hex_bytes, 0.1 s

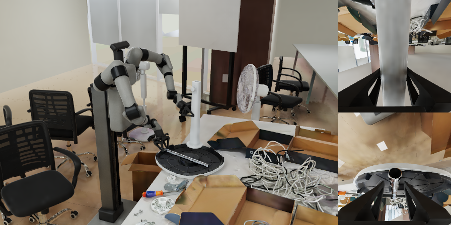R -28 916 1813, 34 90 -26, 62 -1 78, 47. L 165 667 1798, 68 27 -68, 71 0 71, 52. Camera 968, 0 34 94, 100 0 0

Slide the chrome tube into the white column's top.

805800805800800800793800800800800800800E0A
